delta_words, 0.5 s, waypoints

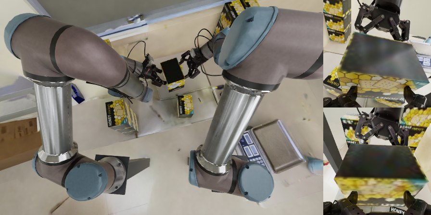R 79 813 468, -66 73 -17, -30 -5 95, 88. L -20 818 433, 73 68 7, 30 -22 -93, 88. Camera 1175, -4 96 29, 100 4 0

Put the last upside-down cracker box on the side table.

R right 30 down 21 away 10 tipaway 0 L right 41 down 19 away 14 cw 1
